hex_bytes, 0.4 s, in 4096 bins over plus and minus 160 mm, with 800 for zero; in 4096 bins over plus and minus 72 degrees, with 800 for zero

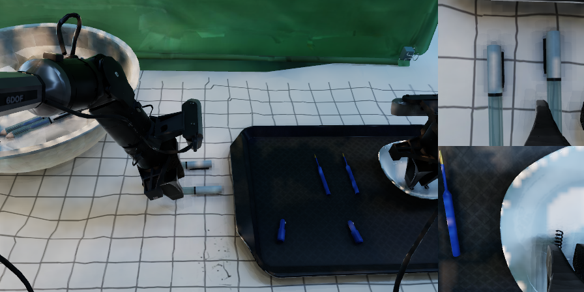R 353 483 379, 0 100 2, 100 0 7, 16. L -53 484 358, 41 91 0, 7 -3 -100, 32. Camera 518, 2 74 67, 100 -3 0

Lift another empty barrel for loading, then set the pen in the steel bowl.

8608058C57FC7E2807DA77D97FA9117FF8017FFB36
